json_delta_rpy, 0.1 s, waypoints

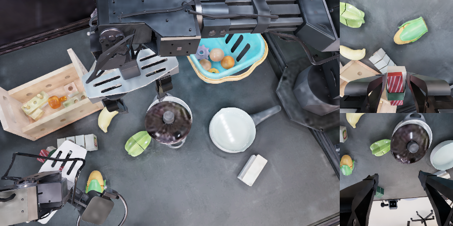R 72 -12 212, -12 -4 -99, 0 -100 4, 60. L 23 187 108, 28 1 -96, -64 75 -18, 35. Camera -97 -1 704, 25 -10 -96, -35 -94 1

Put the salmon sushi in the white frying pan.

{"right": {"position": {"x": 1.1, "y": 0.3, "z": 1.6}, "rotation": {"roll": 0.3, "pitch": 0.1, "yaw": -0.4}, "grip": 0.92}, "left": {"position": {"x": -4.7, "y": -41.0, "z": 20.0}, "rotation": {"roll": 12.6, "pitch": -4.2, "yaw": -32.0}, "grip": 0.00}}
